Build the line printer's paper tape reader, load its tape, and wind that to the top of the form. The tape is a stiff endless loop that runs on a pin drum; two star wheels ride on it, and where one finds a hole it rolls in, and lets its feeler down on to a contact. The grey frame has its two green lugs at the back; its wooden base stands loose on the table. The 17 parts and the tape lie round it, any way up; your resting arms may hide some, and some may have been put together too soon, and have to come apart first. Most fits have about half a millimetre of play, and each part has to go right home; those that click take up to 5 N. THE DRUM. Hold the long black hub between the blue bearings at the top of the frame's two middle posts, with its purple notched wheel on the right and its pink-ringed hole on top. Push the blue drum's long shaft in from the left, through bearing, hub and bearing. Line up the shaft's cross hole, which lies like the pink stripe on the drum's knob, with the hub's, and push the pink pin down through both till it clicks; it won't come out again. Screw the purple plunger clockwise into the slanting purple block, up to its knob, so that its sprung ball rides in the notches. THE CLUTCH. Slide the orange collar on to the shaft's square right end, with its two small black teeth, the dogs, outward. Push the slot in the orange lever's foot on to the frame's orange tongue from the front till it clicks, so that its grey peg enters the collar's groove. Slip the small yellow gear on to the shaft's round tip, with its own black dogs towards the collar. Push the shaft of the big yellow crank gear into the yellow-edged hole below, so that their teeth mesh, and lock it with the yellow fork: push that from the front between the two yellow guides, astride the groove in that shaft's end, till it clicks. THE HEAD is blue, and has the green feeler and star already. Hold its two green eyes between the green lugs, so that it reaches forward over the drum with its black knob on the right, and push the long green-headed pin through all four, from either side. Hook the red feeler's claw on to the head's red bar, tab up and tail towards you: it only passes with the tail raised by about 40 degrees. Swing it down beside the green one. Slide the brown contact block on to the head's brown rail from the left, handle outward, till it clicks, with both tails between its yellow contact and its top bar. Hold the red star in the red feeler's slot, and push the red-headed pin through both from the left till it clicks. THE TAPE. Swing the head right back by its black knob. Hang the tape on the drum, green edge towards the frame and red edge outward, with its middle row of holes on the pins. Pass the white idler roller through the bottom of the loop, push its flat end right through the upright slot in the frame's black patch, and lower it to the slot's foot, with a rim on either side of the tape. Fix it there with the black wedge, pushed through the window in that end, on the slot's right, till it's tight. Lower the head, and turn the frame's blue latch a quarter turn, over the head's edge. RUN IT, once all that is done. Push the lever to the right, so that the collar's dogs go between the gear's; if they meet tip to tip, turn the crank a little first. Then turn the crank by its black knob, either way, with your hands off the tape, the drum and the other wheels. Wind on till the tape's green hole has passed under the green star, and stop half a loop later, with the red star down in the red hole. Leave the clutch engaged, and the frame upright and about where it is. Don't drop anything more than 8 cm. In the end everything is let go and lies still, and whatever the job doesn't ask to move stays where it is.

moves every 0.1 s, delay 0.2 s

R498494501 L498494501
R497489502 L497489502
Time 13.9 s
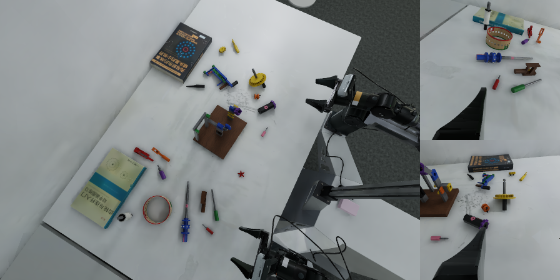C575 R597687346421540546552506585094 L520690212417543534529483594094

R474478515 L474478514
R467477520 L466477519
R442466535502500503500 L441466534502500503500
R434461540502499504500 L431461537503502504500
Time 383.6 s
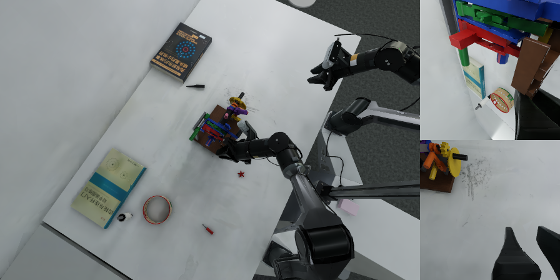C575 R590672352448582523542501591033 L508687285425566505560571463014

L508504512507502495490
L509504512507502495490
L509505513508503495490
L509505514508503495490
L509505514508502495490
L509504514507502495490
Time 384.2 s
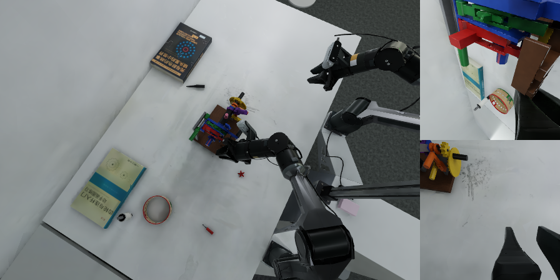C575 R590672352448582523542501591033 L508687285425566505561571464013

L509504514507503495490
L509504514507503495490
L509504514507503495490
L509504514507503495490
L509504514507503495490
L509504514507503495490
L509503515508503496490
L509501516508504496490
L509500517508504496490
L509499518508504496490
L509498518508505497490
L509497519509505497490
L509496520509506497490
L509495521509506497490
L509495521509506497490
L510496521509506497490
L510496521509506497490
L509495521509506497490
L510495521509506497490
L510496521509506497490
L510496521509506497490
L510496521509506497490
L509494521509506497490
L510493522510507498490
L510492523510507498490
L510492524510507498490
L510491525510508498490
L510490525510508498490
L510489526511508498490
L510488527511509499490
L510488526511508499490
L510488526511508498490
L510488525511508498490
L510488525511507498490
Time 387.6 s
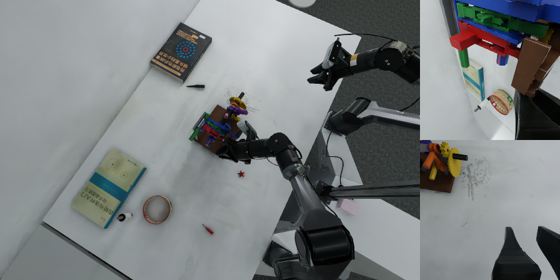C575 R590672352448582523542501591033 L508687285426567506560571463013

L510489524511507498490
L510488524511507498490
L510488524511507498490
L510489524511507499490
L511489524511507498490
L511490523511506498490
L512490523510506498490
L513490523510506497490
L513491523510507497490
L514491523510507497490
L515492523510506497490
L515492523510506496490
L515492523510506496490
L515492523510506497490
L514491523510506497490
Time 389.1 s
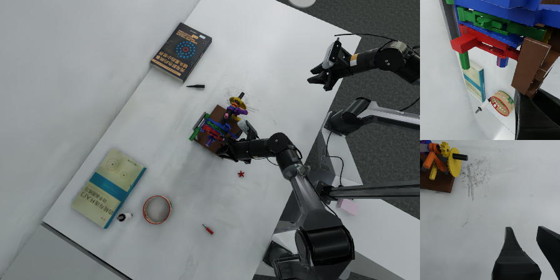C575 R590672352448582523542501591033 L508687286426567507560571462013

L514491522510506497490
L514492522510506497490
L514492522510506497490
L514492522510506497490
L514492522510506497490
L514491523510506497490
L514490523511507497490
L514490524511507497490
L514489525511507497490
L514489526511508498490
L514488526511508498490
L514488526511508498490
L514488526511508498490
L514488526511508498490
L514488526511508498490
L514489526511508498490
L514489526511508498490
L514488526511508498490
L514488525511508498490
L508495513506504498490
L502501501501501499490
L502500502501501499516
L503499503502502499516
L503499503502501499512
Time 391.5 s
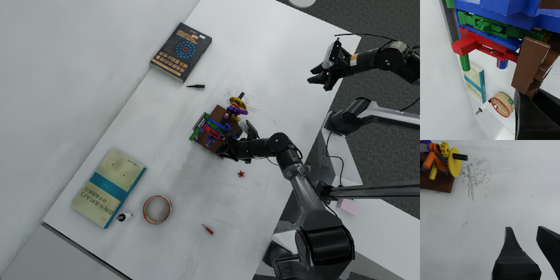C575 R590672352448582523542501591033 L508687286426567508560571462016

L501498500
L500497500
L500497500
L504495500
L507493499
L512488498
L516483498
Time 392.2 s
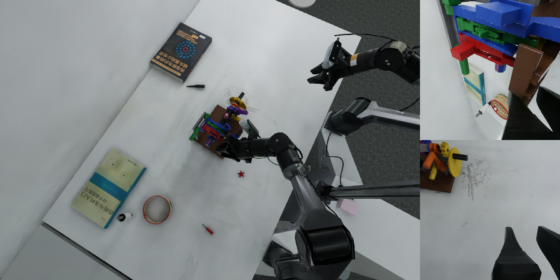C575 R590672352448582523542501591033 L510687287427567510560570461028

L519480499
L519478498
L514480497501502501500
L508482495502503501500
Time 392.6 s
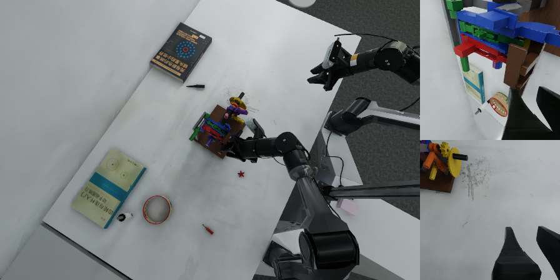C575 R590672352448582523542501591033 L515684287427568510560570461028

L504489499505507500500
L501497502507511500500
L514498511510513500500
L524493517512512500500
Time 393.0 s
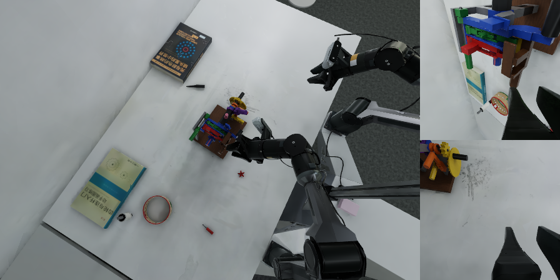C575 R590672352448582523542501591033 L518681287429568518558571459028

L524489516511508500500
L526488515510507499506
L524489513509506499506
L523490511509505499500
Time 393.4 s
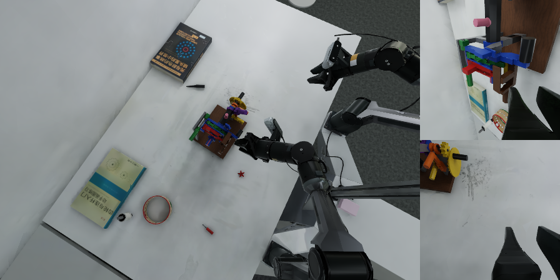C575 R590672352448582523542501591033 L527681292433567533554574460030

L517491508507503500500
L511494508506503500500
L507496509506502500500
L505498509505502500500
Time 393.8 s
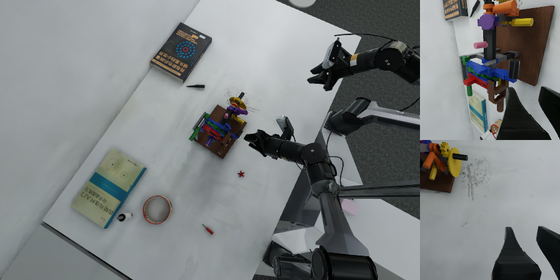C575 R590672352448582523542501591033 L535680296437565542554576462034

L504498508505502500500
L501499505503501500500
L497501504
L494503504
